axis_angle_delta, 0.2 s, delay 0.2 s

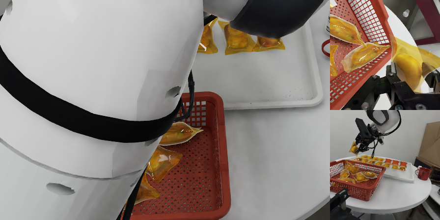R 512 126 187, -9 74 -67, 31 66 68, 45. Camera -97 -209 855, 61 21 -76, 19 -97 -12

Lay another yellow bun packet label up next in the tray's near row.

position: 7.0 3.7 -2.8; rotation: 0.30 0.86 -0.41 38.4; gripper: 0.5
